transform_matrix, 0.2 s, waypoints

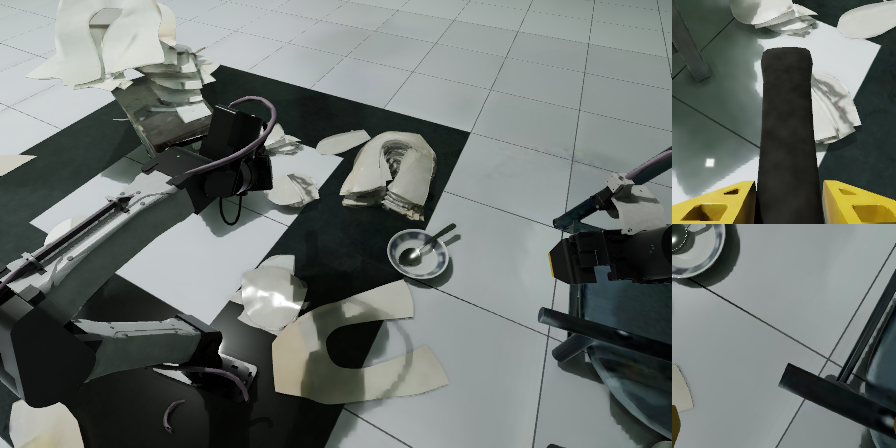R 259 -272 283, 41 17 -90, 36 -93 -1, 93. L 323 320 248, 75 28 -60, 36 -93 2, 28. Camera -116 -7 701, 61 21 -77, 32 -95 -1
right matrix: 0.837 0.361 0.412 0.259 0.319 -0.933 0.169 -0.272 0.445 -0.010 -0.895 0.283; gripper: 0.093
left matrix: 0.556 0.363 0.748 0.323 0.237 -0.931 0.276 0.320 0.797 0.023 -0.604 0.248; gripper: 0.028

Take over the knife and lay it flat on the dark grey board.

right matrix: 0.879 -0.022 0.476 0.256 -0.017 -1.000 -0.016 -0.318 0.476 0.006 -0.880 0.301
left matrix: 0.399 0.709 0.581 0.340 0.410 -0.705 0.579 0.398 0.820 0.008 -0.572 0.279; gripper: 0.023
